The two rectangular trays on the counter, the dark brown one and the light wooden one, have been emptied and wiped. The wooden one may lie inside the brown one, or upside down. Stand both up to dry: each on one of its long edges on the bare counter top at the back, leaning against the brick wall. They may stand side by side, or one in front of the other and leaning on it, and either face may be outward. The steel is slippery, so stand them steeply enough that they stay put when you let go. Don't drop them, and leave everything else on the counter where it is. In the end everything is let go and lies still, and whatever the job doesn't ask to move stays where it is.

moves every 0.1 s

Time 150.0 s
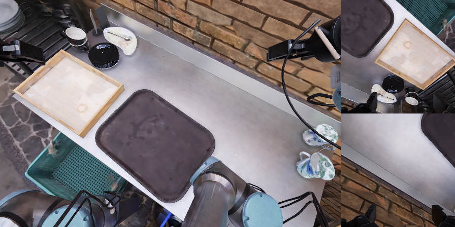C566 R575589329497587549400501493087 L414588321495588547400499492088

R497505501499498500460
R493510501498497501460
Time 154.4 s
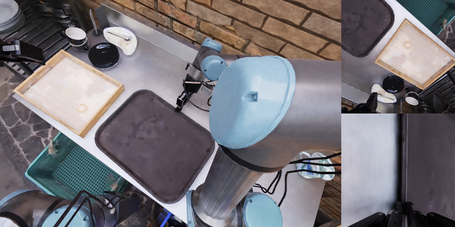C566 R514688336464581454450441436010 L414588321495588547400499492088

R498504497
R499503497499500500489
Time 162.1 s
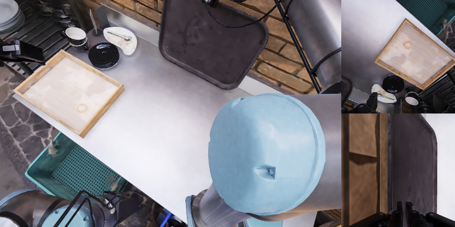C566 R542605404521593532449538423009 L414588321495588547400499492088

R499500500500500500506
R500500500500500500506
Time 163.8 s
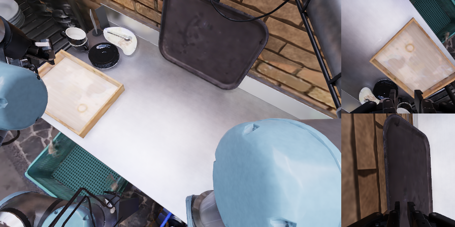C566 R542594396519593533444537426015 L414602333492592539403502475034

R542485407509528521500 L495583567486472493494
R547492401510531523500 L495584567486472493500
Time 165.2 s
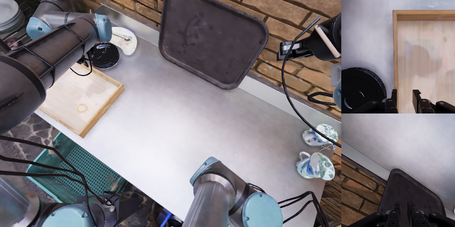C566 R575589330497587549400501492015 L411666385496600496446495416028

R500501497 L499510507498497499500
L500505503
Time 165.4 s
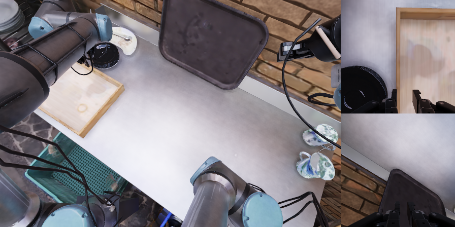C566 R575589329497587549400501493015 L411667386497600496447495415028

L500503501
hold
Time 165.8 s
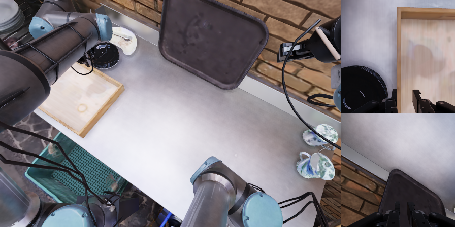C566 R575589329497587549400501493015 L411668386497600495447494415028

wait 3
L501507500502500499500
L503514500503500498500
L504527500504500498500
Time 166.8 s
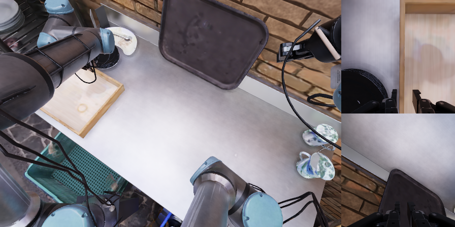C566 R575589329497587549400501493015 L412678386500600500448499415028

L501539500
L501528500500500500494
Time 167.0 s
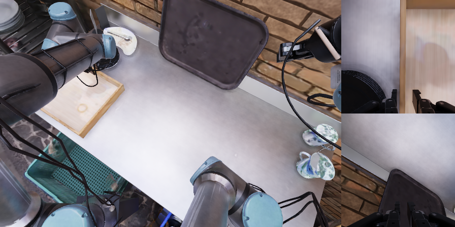C566 R575589329497587549400501493015 L412683387500600500448500415028

L501518499500500500494
L501510499500500500472
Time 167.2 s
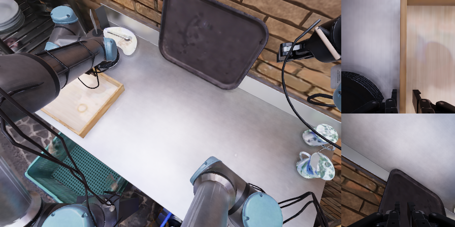C566 R575589329497587549400501493015 L412686386500600500448500415025

L500505499500500500472
L500502500500500500478
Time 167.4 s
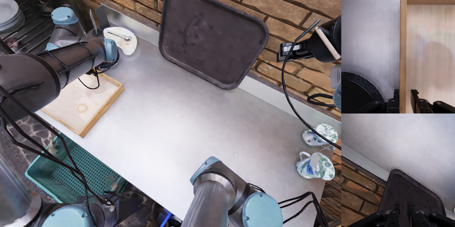C566 R575589329497587549400501493015 L412686386500600500448500415016

L500501500500500500478
L500501500500500500490
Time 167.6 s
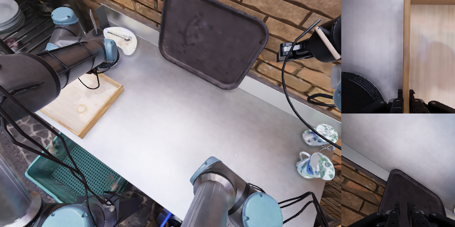C566 R575589329497587549400501493015 L412686386500600500448500415010

L500500499500500500490
L500500500500500500490
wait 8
L500495499501500499490
L500489498502500498490
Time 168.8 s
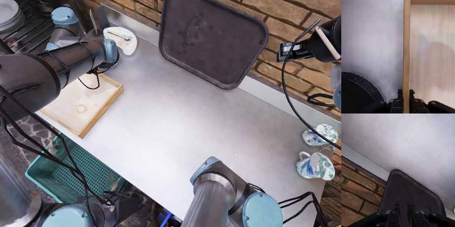C566 R575589329497587549400501493015 L412686386500600500448500415010

L498473496506500496490
L497457494510501493490
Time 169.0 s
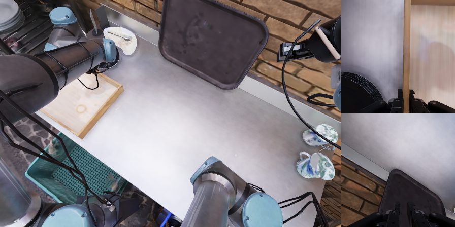C566 R575589329497587549400501493015 L412684386501600502448502415010

L496440493515501491490
L495429491518501490490
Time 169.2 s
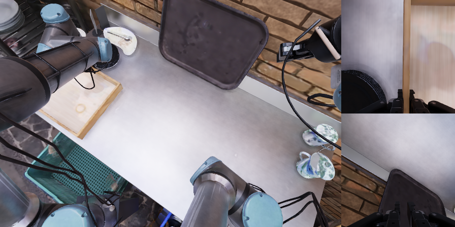C566 R575589329497587549400501493015 L411678385505600507448508415010

L510425488520500488490
L525425485521500488490
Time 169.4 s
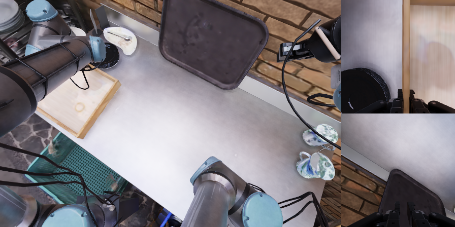C566 R575589329497587549400501493015 L412669384510598515448518416010

L548427481521500487490
L566429478522501487490
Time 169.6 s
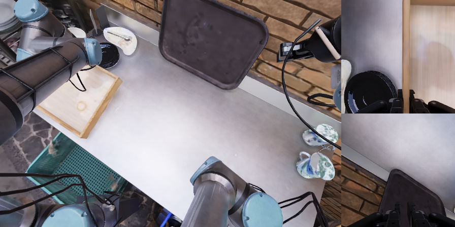C566 R575589329497587549400501493015 L414663382513597521449525418010

L581431475522501486490
L588432473523501486490
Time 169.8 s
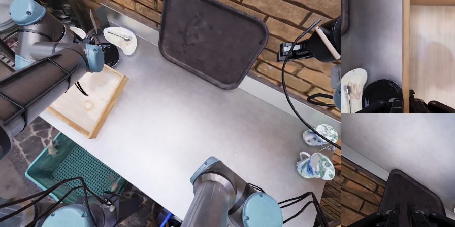C566 R575589329497587549400501493015 L426653379520593532451538421010

L592432472523501486490
L594432472523501486490
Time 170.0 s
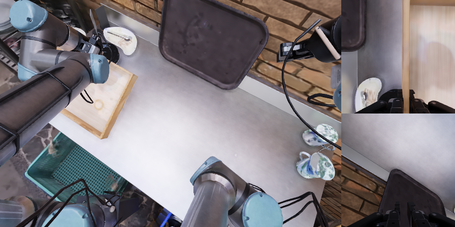C566 R575589329497587549400501493015 L434647377524589538453545424010

L595433472523501485490
L596434472523501485490
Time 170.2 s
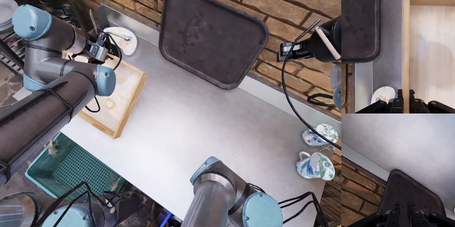C566 R575589329497587549400501493015 L448637373530582548456557431010

L598438474522501486490
L601442475521501486490
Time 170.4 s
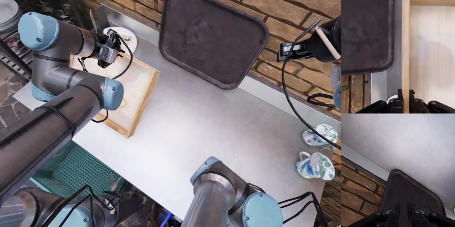C566 R575589329497587549400501493015 L457632371534577554459564435010

L604449478520501487490
L607455480519500487490
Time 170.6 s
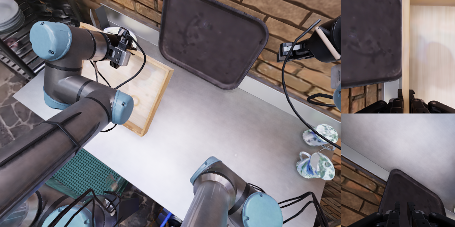C566 R575589329497587549400501493015 L472624367539569561463573442010

L610461483518500488490
L612466484518500488490
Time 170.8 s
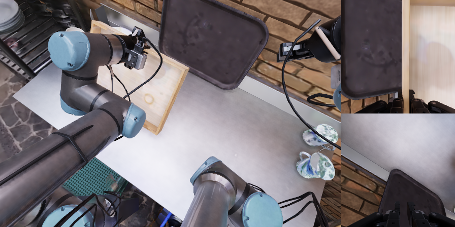C566 R575589329497587549400501493015 L482621366541564565465577447010

L613469489517500488490
L614473492517501489490
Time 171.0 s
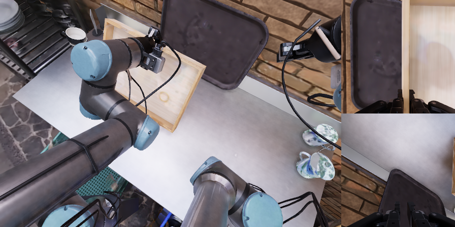C566 R575589329497587549400501493015 L499616364545555570470583454010

L612478507516501489490
L611481520516500489490
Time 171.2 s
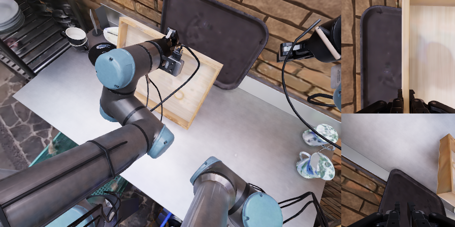C566 R575589329497587549400501493015 L512614365547548574473588460010

L600487543514500490490
L590493561513500491490
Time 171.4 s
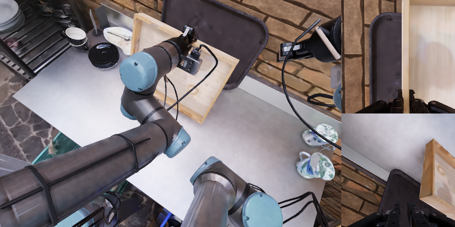C566 R575589329497587549400501493015 L525612369549542576477591465010

L575499569511500493490
L563504572509500494490
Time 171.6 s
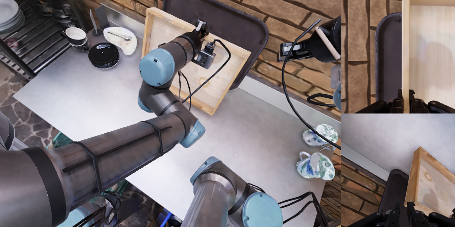C566 R575589329497587549400501493015 L535612377551537578480593469010

L551509568507500496490
L543512562505500497490
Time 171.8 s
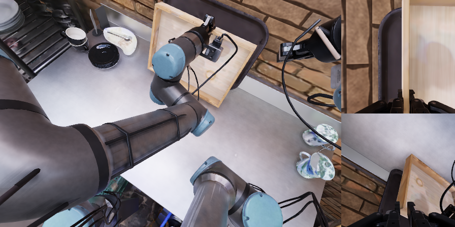C566 R575589329497587549400501493015 L541613385551533579482594472010

L534514551503500498490
L526514541
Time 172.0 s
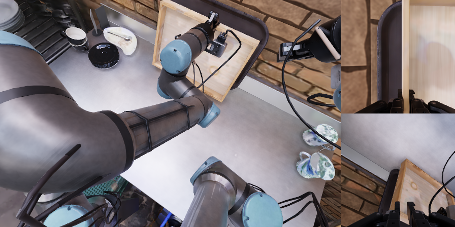C566 R575589329497587549400501493015 L546615392551532580482595473010

L518513529
L512512520
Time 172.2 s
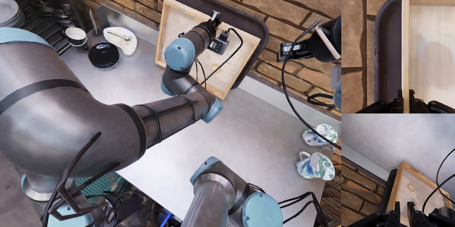C566 R575589329497587549400501493015 L548617396552532580483595474010

L507508512
L504504507
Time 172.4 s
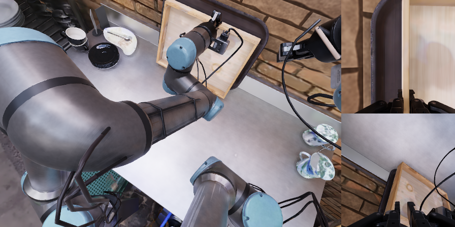C566 R575589329497587549400501493015 L549619398552532580483595474010

L502501503
L501499502
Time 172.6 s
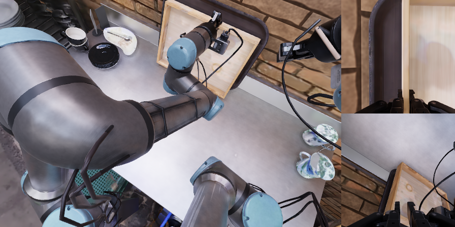C566 R575589329497587549400501493015 L550619398552531580483595474010

L500498501
L500498500
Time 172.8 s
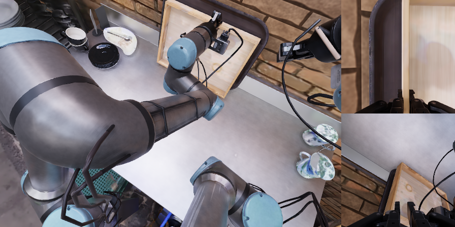C566 R575589329497587549400501493015 L550619398552531580483595474010

L500498500
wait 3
L499499498
L498499496
L497499495
L497500495
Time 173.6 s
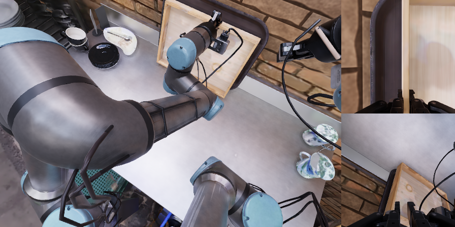C566 R575589329497587549400501493015 L549619398552531580483595474010

L498500496500500500514
L499500497500500500514
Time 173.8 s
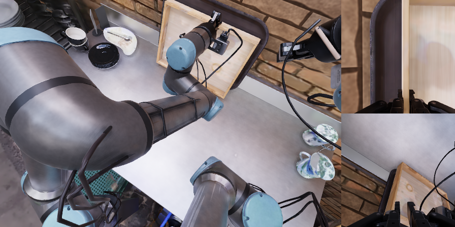C566 R575589329497587549400501493015 L549619397552531580483595474010

L499500498500500500514
L500500499500500500514
